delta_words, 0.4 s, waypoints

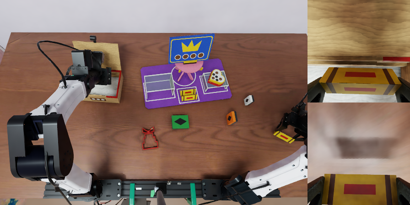R 555 747 145, -14 97 -21, 85 1 -53, 71. L -219 692 392, 5 79 61, 100 0 -8, 71. Camera 793, 1 94 35, 100 -1 0

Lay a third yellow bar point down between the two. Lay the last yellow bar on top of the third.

R left 118 up 70 away 54 tipaway 17 ccw 11 tipright 3 close 41 L right 0 tipaway 0 close 41
